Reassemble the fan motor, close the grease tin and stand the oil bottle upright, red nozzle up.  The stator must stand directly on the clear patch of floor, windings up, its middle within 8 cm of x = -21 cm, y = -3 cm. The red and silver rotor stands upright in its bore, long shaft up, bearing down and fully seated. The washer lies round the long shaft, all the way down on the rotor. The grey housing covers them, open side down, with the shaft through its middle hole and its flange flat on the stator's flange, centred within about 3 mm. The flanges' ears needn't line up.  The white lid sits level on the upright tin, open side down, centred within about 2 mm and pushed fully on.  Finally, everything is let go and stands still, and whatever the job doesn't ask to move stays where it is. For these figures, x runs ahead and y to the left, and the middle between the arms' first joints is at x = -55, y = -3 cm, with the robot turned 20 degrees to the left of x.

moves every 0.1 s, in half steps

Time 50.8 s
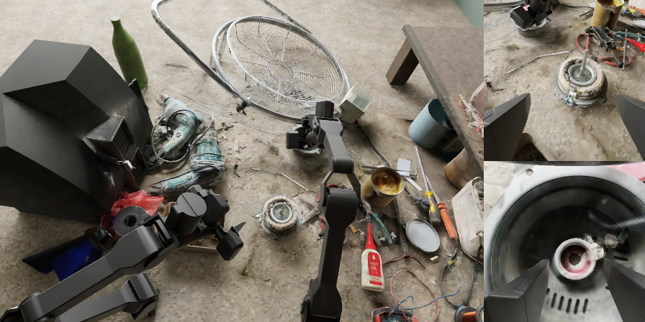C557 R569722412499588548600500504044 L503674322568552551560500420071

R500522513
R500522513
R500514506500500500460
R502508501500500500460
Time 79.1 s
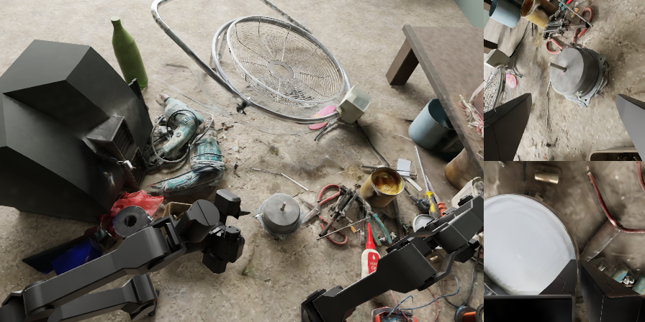C557 R641711316506599509414509450001 L509673313573557539481571432069

hold
hold
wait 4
R496486515506496487500
R485474530513490475500
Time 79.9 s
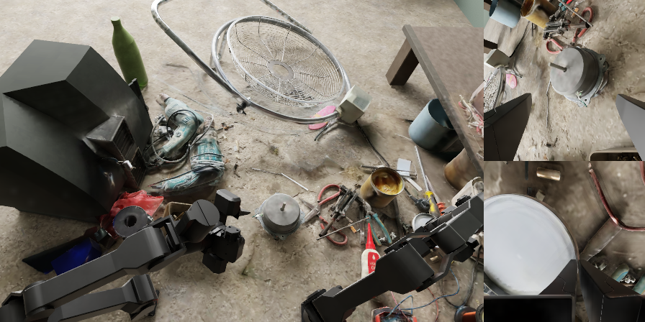C557 R640711317507599510414512450001 L509673313573557539481571432069

R483468538517488467500
R483468535519488469500
R484466534519490469500
R483464535519490469500
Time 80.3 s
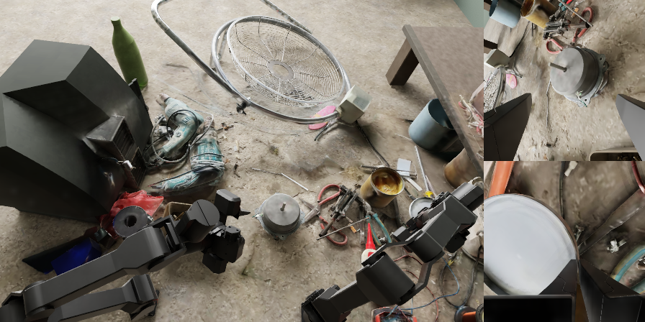C557 R637703325530592526426540446001 L509673313573557539481571432069

R483464535521490468500
R482466537522490471500
R483464535522490471500
R483464535523490470500
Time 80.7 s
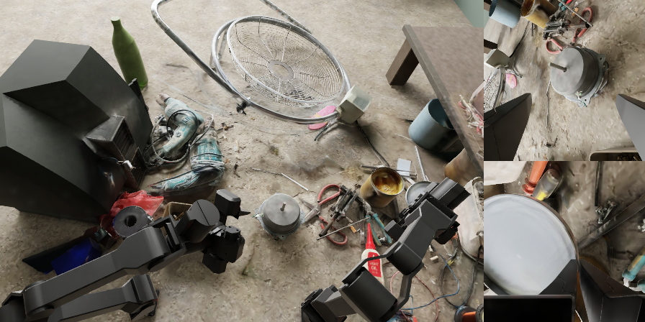C557 R634696333545579542440561448001 L509673313573557539481571432069

R483466533525490471500
R483464535526490472500
R482464537525490474500
R480464536525490474500
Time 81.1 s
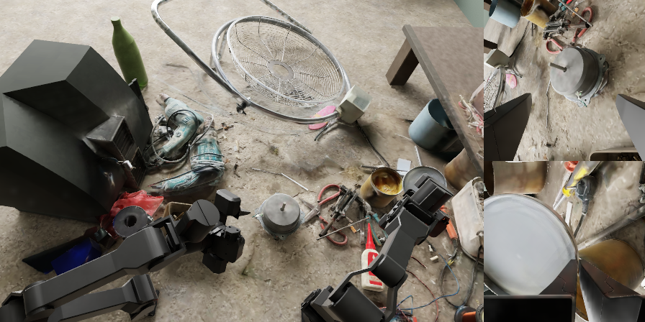C557 R630689340555560557458580457001 L509673313573557539481571432069

R482462534525492474500
R480462536526492475500
R479462537529492475500
R480464533529492475500
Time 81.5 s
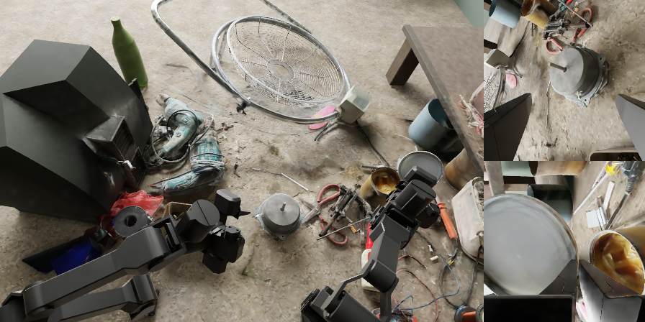C557 R627681348560538570475593471001 L509673313573557539481571432069

R480462533528490476500
R482462534529490478500
R480464536529492478500
R479464534531492479500
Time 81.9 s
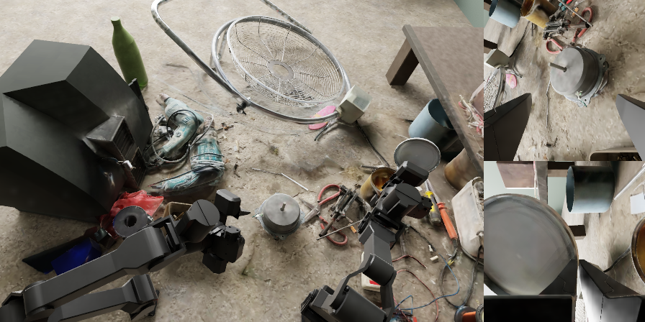C557 R623674354560516578490599487001 L509673313573557539481571432069

R486478520492490451500
R496492505452494423500
R500498500434496408500
R501500498434496408500
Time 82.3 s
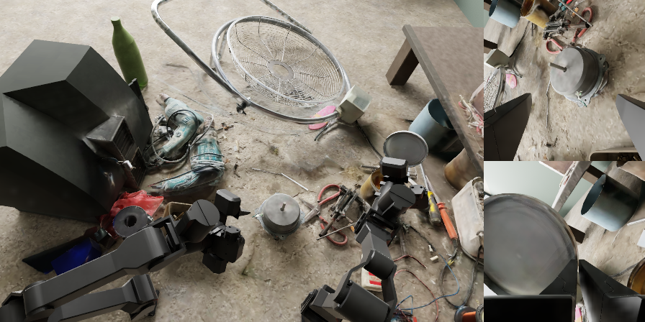C557 R621672357559506580541583463001 L509673313573557539481571432069

R503500500434496408500
R500500500434496408500
R500498500436496409500
R500498500434496408500
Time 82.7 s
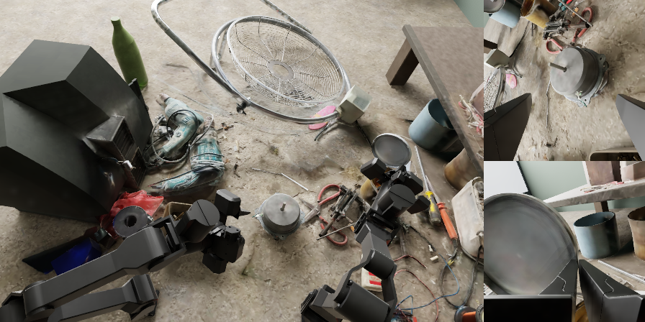C557 R621671357559504580576529442001 L509673313573557539481571432069

R500500500434496408500
R500498500434496408500
R501500498434498410500
R500500500434496410500
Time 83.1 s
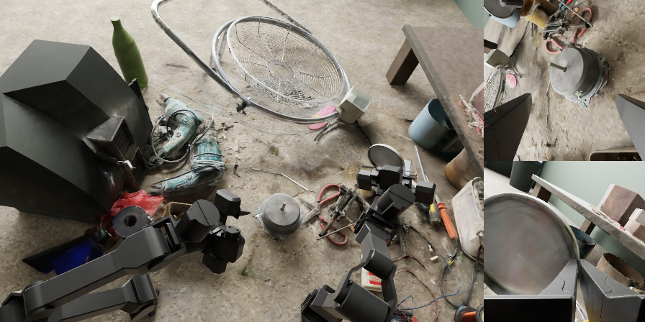C557 R621672357559504581569445453001 L509673313573557539481571432069

R500498500434496408500
R500500500434496408500
R500500500434496408500
R500500500433496409500
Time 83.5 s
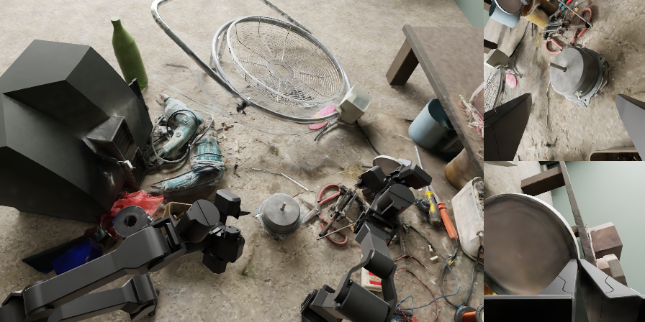C557 R621672357558504582519402491001 L509673313573557539481571432069

R500500500460498445500
R500500500487500481500
hold
hold
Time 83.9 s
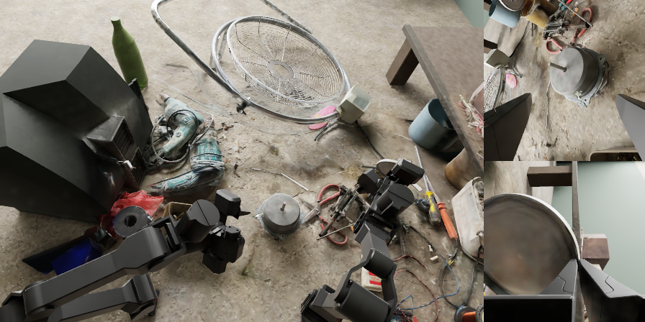C557 R621672357557504582503400503001 L509673313573557539481571432069

hold
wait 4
R501508498500500500509
R502518501
R503526503
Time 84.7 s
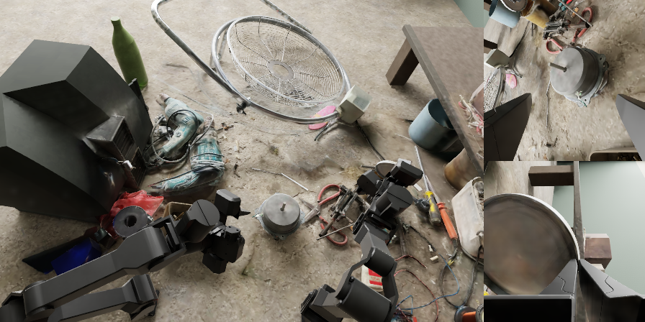C557 R621674357558504582503400503001 L509673313573557539481571432069

R503526503
R500524503
R500524503
R498522499
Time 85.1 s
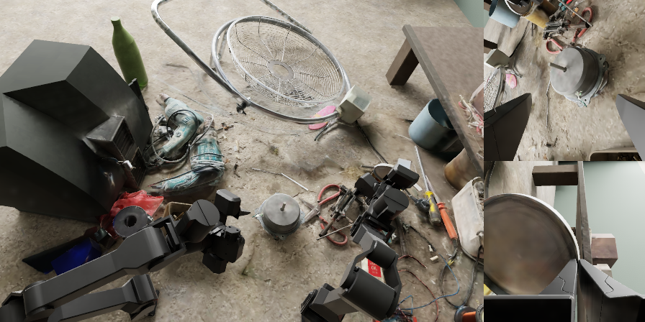C557 R621679357558504582503400503001 L509673313573557539481571432069

R497522495
R493514489
R490510484
R491506489500500500515
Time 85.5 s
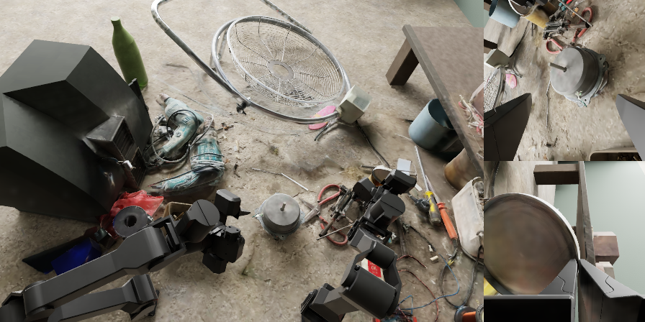C557 R620681355558503581502400502005 L509673313573557539481571432069

R495504496500500500515
R499502502499498502507
hold
hold
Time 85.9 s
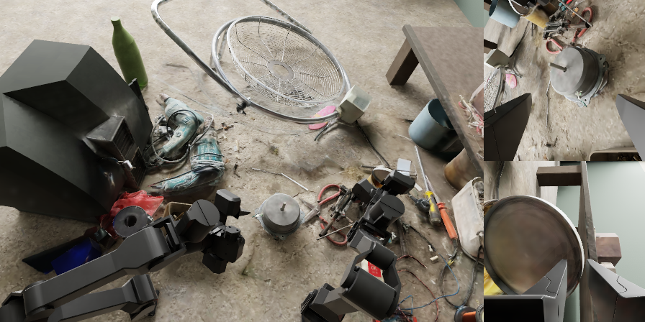C557 R620682355557504582503400503016 L509673313573557539481571432069

hold
hold
R503508505488500508508
R508512509475500518508
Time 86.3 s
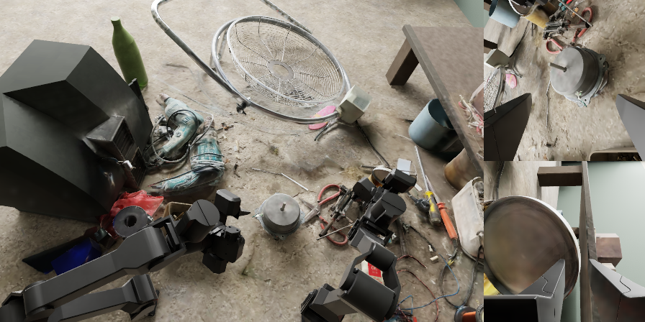C557 R620682356557510582506400508022 L509673313573557539481571432069

R509516511468500523513
R508516509468500523507
R500516500480500514506
R492514491488500508500
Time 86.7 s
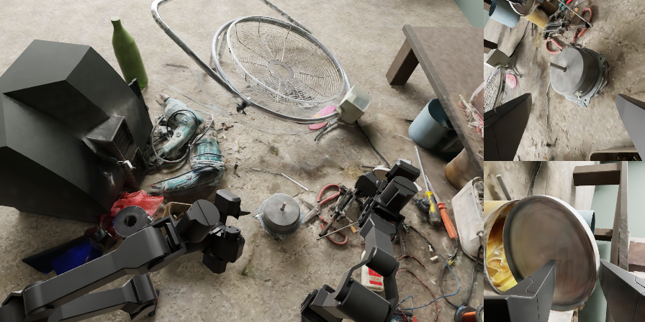C557 R621685357555531578519405525033 L509673313573557539481571432069

R487518484495500503500
R487514481
R486518480
R487512481
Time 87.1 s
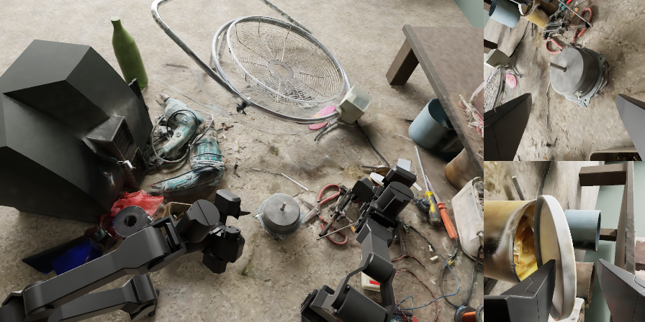C557 R618688353554533577520406526033 L509673313573557539481571432069

R489516483497500503500
R490514484
R489518485493500505500
R489520485488500508500
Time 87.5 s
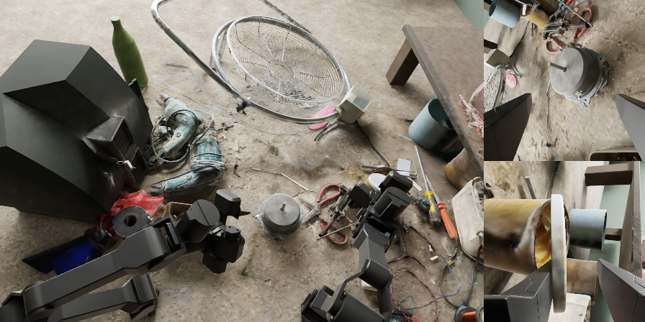C557 R616691350553537576522407529033 L509673313573557539481571432069

R490522487483500511500
R491522489481500513500
R495514493488500508500
R497516497489500509500
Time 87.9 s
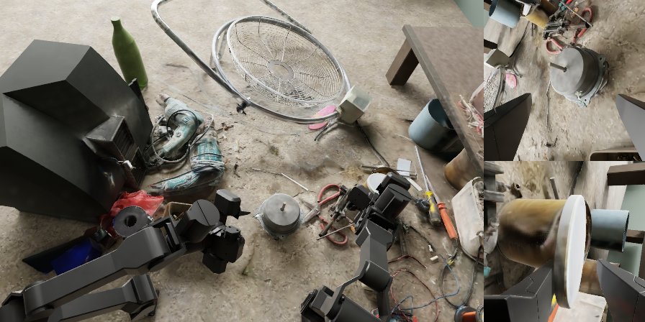C557 R615695348550548572528412539033 L509673313573557539481571432069

R500518497487500510500
R500516497488500508500
R500514500489500507500
R502516501491500508500
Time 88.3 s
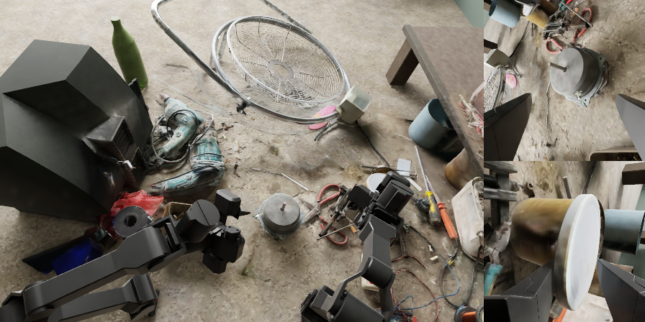C557 R615698348547556568533417545033 L509673313573557539481571432069

R502516501491500508500
R499512502492500506500
R499506502496500502518
R500502500499500502518
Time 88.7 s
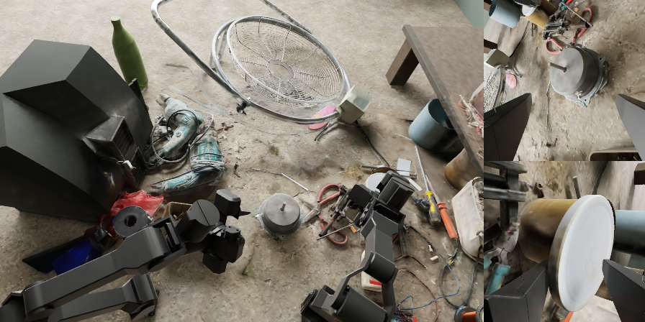C557 R615700348546560565536420549048 L509673313573557539481571432069

R500502500500500500509
hold
hold
hold
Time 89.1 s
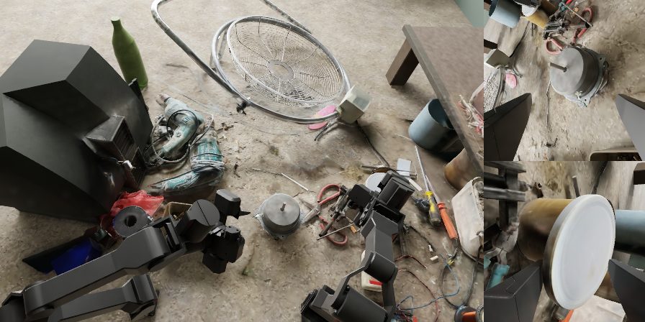C557 R615700348546560566535420549052 L509673313573557539481571432069

hold
R497502495
R495502493
R495500493
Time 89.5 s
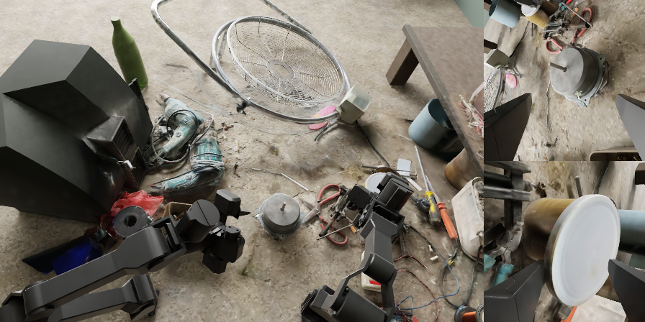C557 R614700347546561565536420549052 L509673313573557539481571432069

R495500493
R496502492
R496500492
R496500492
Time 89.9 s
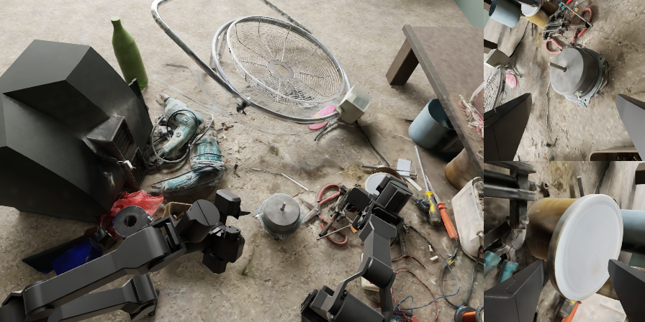C557 R613700346546560565536420549052 L509673313573557539481571432069

R494500492
R495500496
R497502495
R498500493
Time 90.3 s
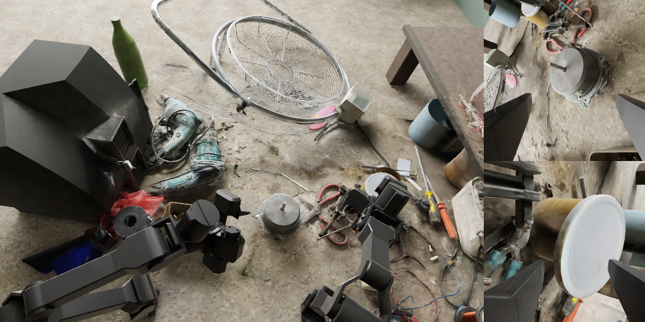C557 R612701345546561565536420549052 L509673313573557539481571432069

R495500493
R495498493
R497500495
hold
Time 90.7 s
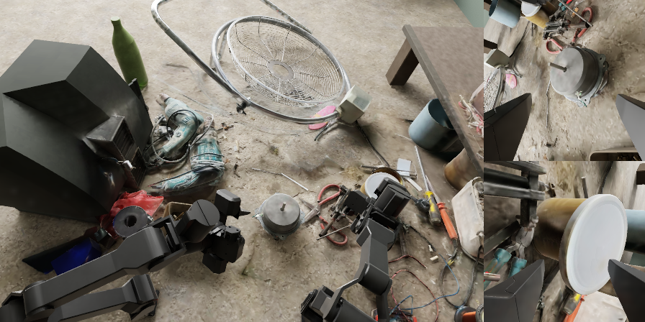C557 R611701344546561565536420549052 L509673313573557539481571432069

hold
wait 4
R508490512
R519478524
R519480527
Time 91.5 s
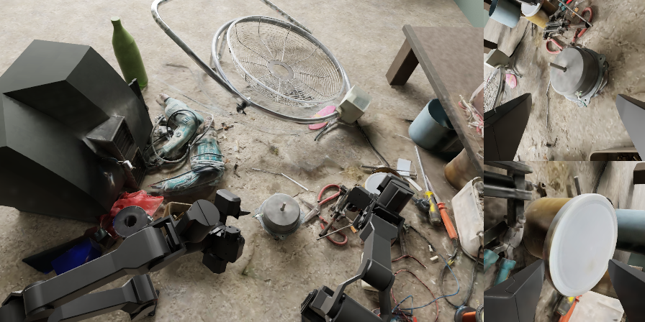C557 R614698346546560565536420549052 L509673313573557539481571432069

R516490521
R514496517
R514494517
R514496517
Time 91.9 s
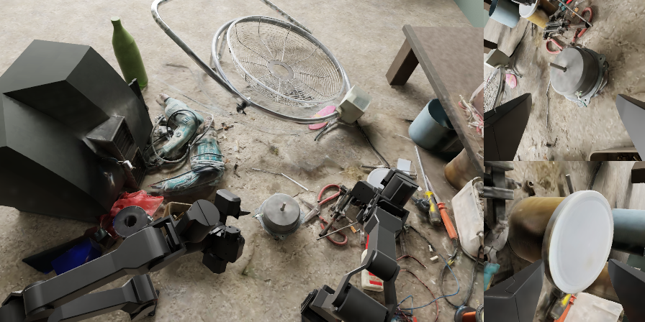C557 R617697350546560565536420549052 L509673313573557539481571432069

R513496519
R510496516
R508498512
R507496511
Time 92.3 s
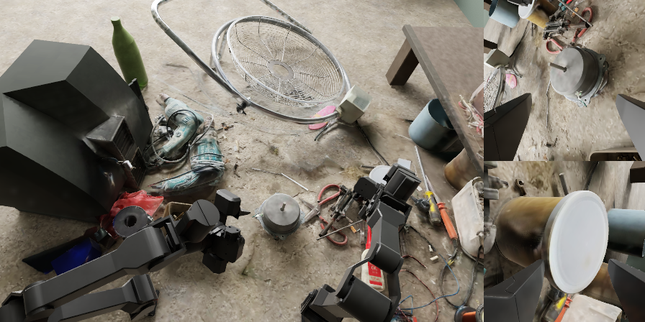C557 R619697353546560565536420549052 L509673313573557539481571432069

R508496509
R505498507
hold
R491476489500500500508
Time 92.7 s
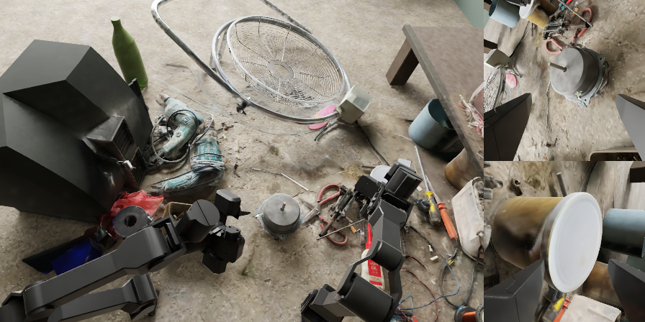C557 R619696353546560565536420549052 L509673313573557539481571432069

R482450477500500500508
R486432480500500500522
R492426491500500500517
R497452497500500500508
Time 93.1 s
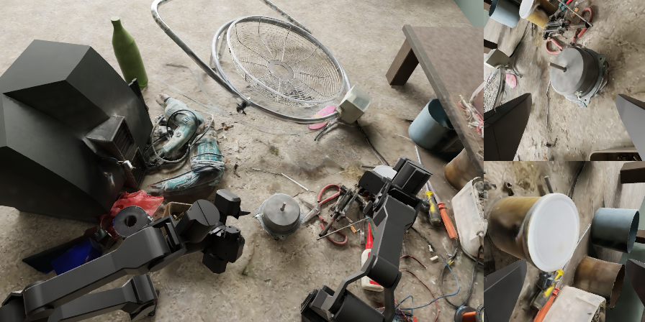C557 R617684350546561565536420549079 L509673313573557539481571432069

R500482500
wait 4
R500502500500502503500
R500504500502504504500
R498506499502506507500
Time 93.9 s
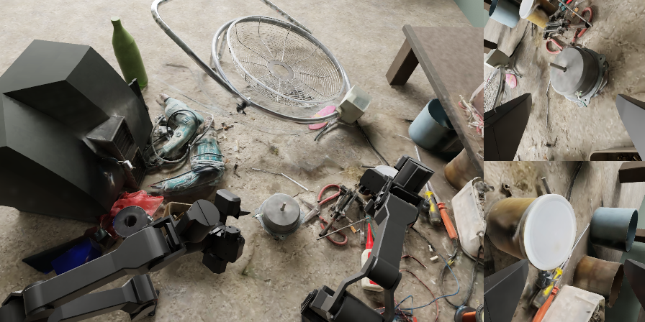C557 R617683350546561565538421548078 L509673313573557539481571432069

R500508497504508511500
R500510497504510514500
R501510496503514515500
R501512496504516517500
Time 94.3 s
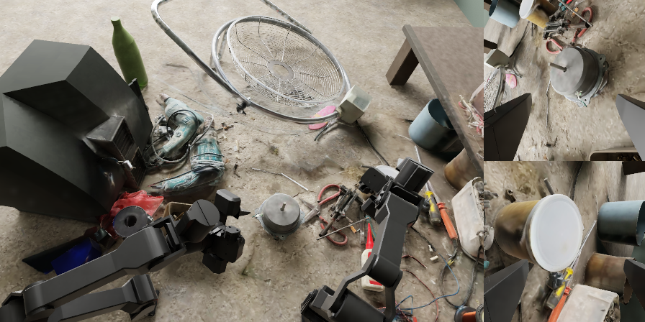C557 R617685349545564563549424543078 L509673313573557539481571432069

R500514494504516519500
R500514494505518522500
R501516493505522522500
R501518493506524524500
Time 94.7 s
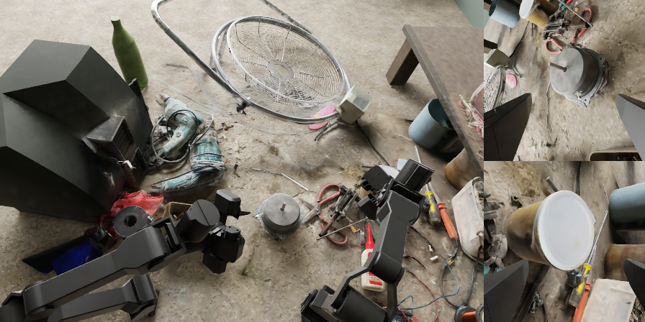C557 R617688348544568559565431532078 L509673313573557539481571432069

R499520492505526525500
R499520492506528526500
R499518492506530526500
R501518490505532528500
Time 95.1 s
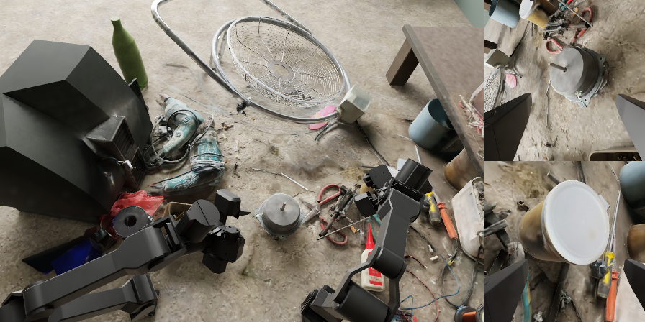C557 R617691347542573554579441518078 L509673313573557539481571432069

R499520489505534528500
R498522487507538529500
R498522487507540529500
R499522486504540529500
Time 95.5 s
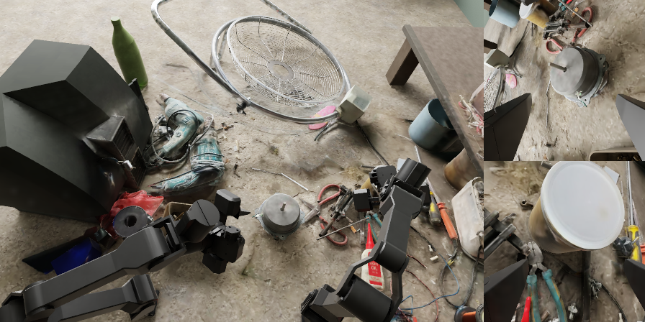C557 R616696344539580545591461491078 L509673313573557539481571432069

R496522486505542528500
R497522485505544528500
R496522483505546528500
R494522482505548528500
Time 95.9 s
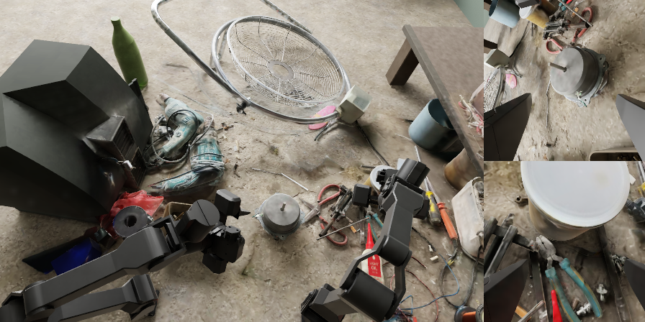C557 R615700341536586536590479462078 L509673313573557539481571432069

R494520482504550527500
R494522482502550525500
R494520482502552525500
R494520482502554525500
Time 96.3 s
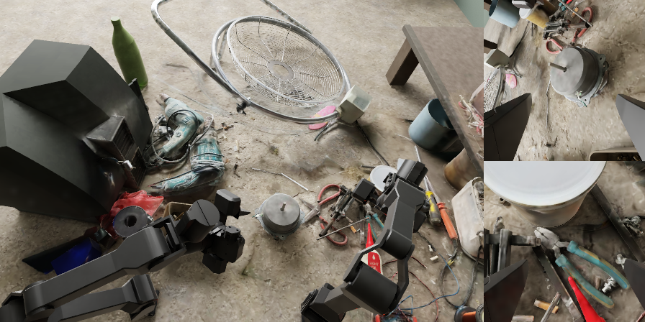C557 R614704337531592526573494432078 L509673313573557539481571432069

R493518481502554523500
R494516479500556521500
R492516478497556519500
R492516478499556517500
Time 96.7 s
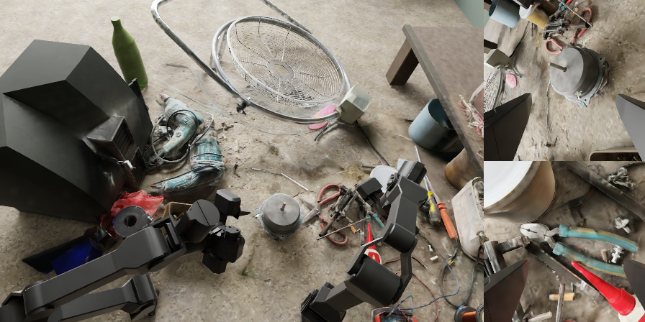C557 R613708333525596514542502409078 L509673313573557539481571432069

R492516478497558516500
R491514479497558516500
R492512478497558513500
R492512478495558512500
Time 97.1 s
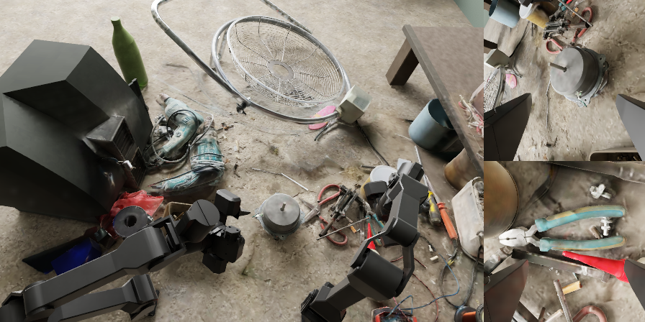C557 R611711329519598503504502400078 L509673313573557539481571432069

R491510479494556510500
R491508479494556508500
R492508478493558505500
R492508478492556504500
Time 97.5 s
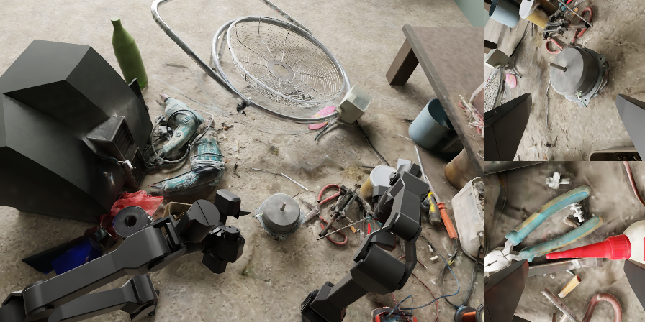C557 R610712324513599492465497406078 L509673313573557539481571432069

R494506479492554504500
R492506478490554502500
R491506479490552502500
R491504479490552499500
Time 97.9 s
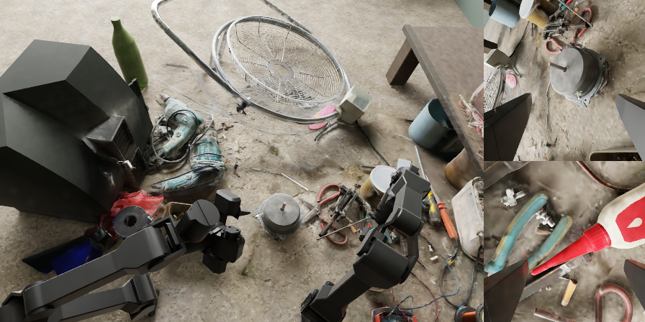C557 R608714320506598481434490426078 L509673313573557539481571432069

R494502482490550497500
R494502482490548497500
R494502482490546497500
R494500482488544495500
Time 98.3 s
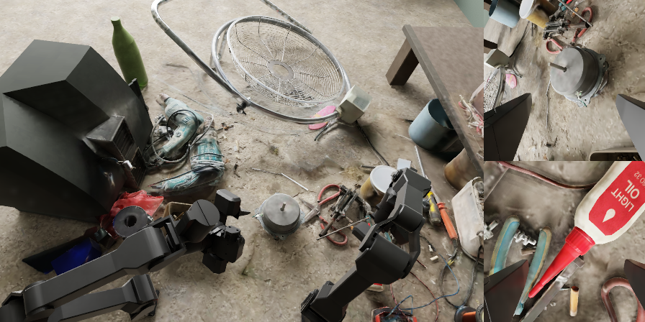C557 R607714316501596473413488452078 L509673313573557539481571432069

R493500484488542495500
R494500485488542495500
R493498486490540494500
R495496488489536491500
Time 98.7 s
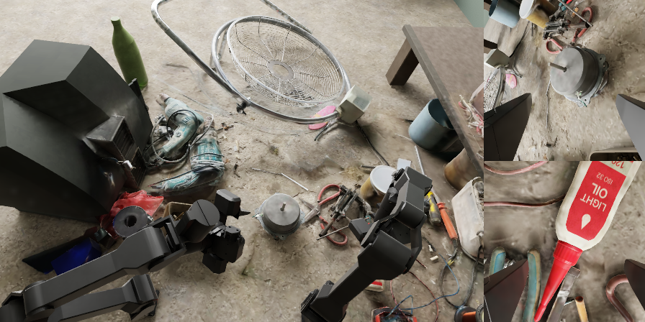C557 R606714313496594465403488479078 L509673313573557539481571432069

R496498486488532493500
R496498486490530494500
R495498488490530494500
R496498492491528492500
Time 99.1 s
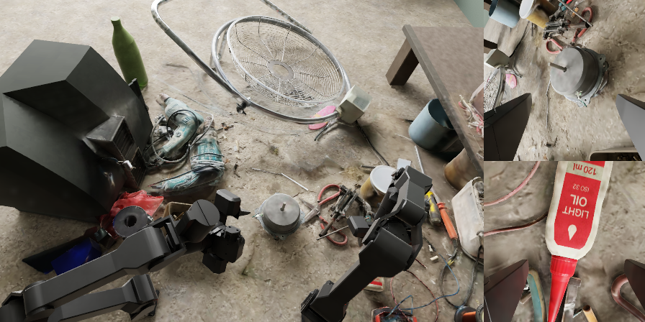C557 R605713311493591460400492500078 L509673313573557539481571432069

R496500492492524494500
R496496492492520494500
R498498493492518494500
R498498493494516495500
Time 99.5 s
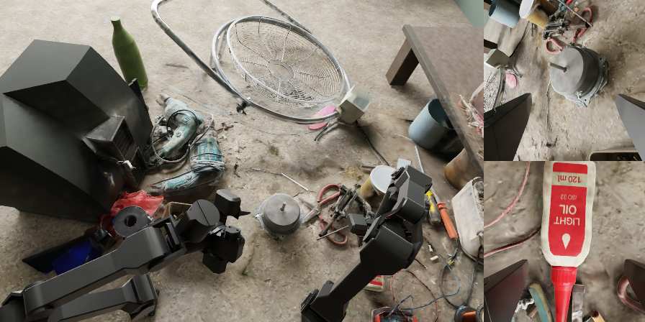C557 R604713309491589456401497514078 L509673313573557539481571432069

R498498496495514496500
R498498496497510497500
R498498496496508499500
hold
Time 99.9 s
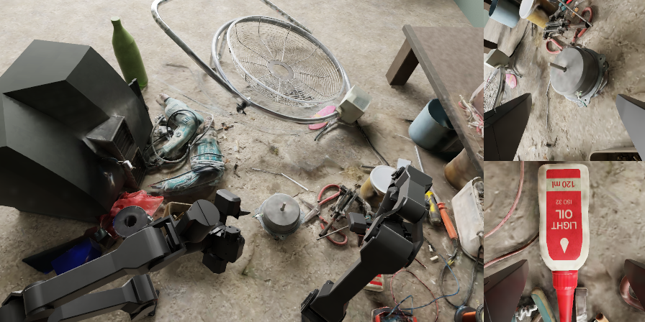C557 R604713309489588454402499520078 L509673313573557539481571432069

hold
hold
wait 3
R502508494
R506516490
